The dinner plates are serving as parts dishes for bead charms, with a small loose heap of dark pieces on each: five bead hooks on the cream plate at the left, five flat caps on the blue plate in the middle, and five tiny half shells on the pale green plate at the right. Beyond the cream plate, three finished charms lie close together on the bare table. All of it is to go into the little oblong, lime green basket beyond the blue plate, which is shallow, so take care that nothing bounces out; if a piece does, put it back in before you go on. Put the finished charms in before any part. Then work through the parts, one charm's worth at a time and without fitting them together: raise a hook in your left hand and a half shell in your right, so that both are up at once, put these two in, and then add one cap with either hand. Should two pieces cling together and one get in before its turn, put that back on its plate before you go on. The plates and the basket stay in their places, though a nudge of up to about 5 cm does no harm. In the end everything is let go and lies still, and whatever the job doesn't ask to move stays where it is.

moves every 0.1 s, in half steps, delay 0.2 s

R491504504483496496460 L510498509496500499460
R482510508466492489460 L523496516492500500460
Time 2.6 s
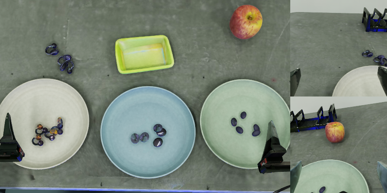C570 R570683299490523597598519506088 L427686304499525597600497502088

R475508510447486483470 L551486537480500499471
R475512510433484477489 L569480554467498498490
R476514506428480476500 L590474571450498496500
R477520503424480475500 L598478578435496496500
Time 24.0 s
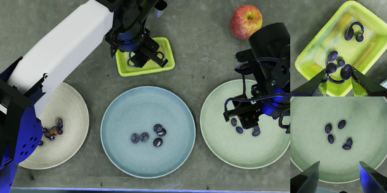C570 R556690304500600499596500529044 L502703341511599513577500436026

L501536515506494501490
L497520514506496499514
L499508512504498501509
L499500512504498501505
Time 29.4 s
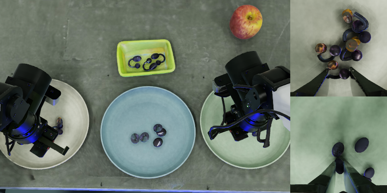C570 R552713303500600499593500537008 L446713297498600499585501448022

R500412500 L499418498500500502495
R502422499 L497428495498500501505
R504446493 L496452493
R504474493 L494480490
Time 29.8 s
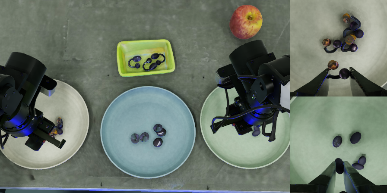C570 R552702304500600500593500537008 L446701299499600500586501448022

R503486497 L497492495
R500494498 L499498498
R500494500
R500494500
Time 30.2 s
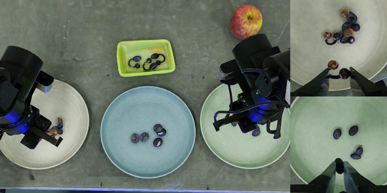C570 R553698303500600498593500537008 L446697298498600499586501448022

R500494500
hold
hold
hold
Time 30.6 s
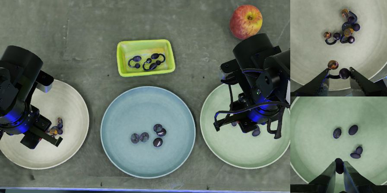C570 R553697303500600498593500537008 L446697298498600498586501448022

hold
L510500509
L522502518502502500500
L551504543505506497500
L574504566507508496500
L596504585512512495500
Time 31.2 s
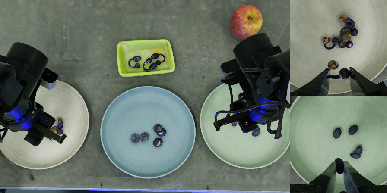C570 R553697303500600498593500537008 L450697301498600499585501447022

L605506592514516493500
L610508595515518491500
L610508597515520491500
L612506596515520491500
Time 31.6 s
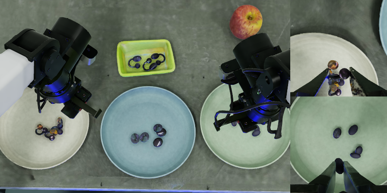C570 R553697303500600498593500537008 L466698316502600505580502440022

L611508593514520493500
L608510590512518495500
L602514587507516496500
L575532564502508500500
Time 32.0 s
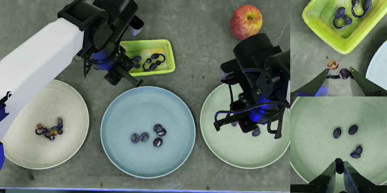C570 R553697303500600498593500537008 L488699335508599514572504431022

L550550539
L521554514
L507548504
L503528505502500499514
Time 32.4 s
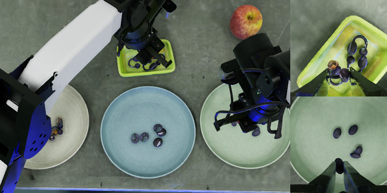C570 R553697303500600498593500537008 L501705346510598515569504427022

L504516507502500499508
L503490505
L503470505
L482462489500504502500
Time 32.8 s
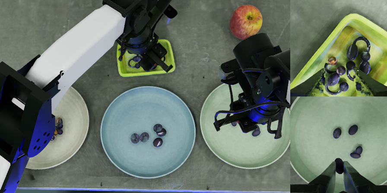C570 R553697303500600498593500537008 L501708347510598515568505427031

L463460474500506502500
R486502513 L426472449497518505500
R473502524502502500493 L401484434496530507500
R442506552505504503493 L380496427494540509500
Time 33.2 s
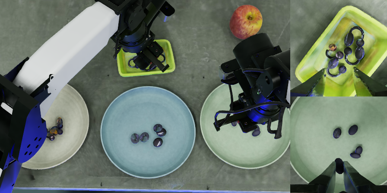C570 R552697303500600499593500537008 L497702342509599514566505425031

R416508574507508506493 L381498423494548509500
R394510595512510509493 L384496420494554509500
R384510601514514512493 L384498418494558509500
R380510604513514514493 L382498418494556509500
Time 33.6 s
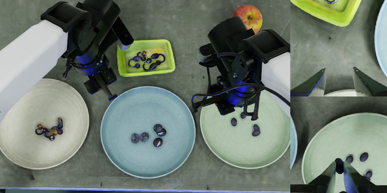C570 R541697314498600502593501536008 L474700327504600508547505412031

R380512604513516514493 L381498415492554508500
R385516599512514511493 L388498421494546507500
R390520596508512508493 L394498427494540507500
R419538569503508503493 L425500446497526503500
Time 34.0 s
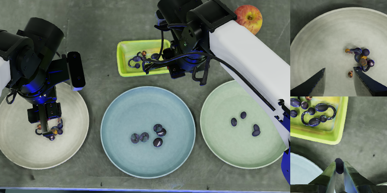C570 R518698335490599513596506529008 L451699311500600502518502402031

R451558541 L451500463498516501500
R482562516 L480502483498508500500
R494558507 L496500493
R499536504500502498514
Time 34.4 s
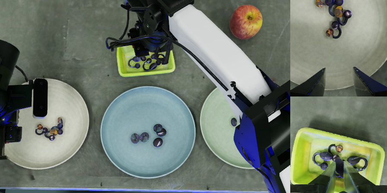C570 R503705347488598516596508526008 L437698302498600501504501400031

R499524504500500498508
R500516502500500498506
R501516502
R501514502
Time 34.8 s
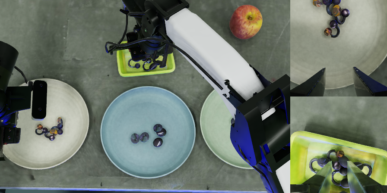C570 R503709347488598515596508525016 L437698302498600501503501400031

R501514502
R502512500
R500506500
hold
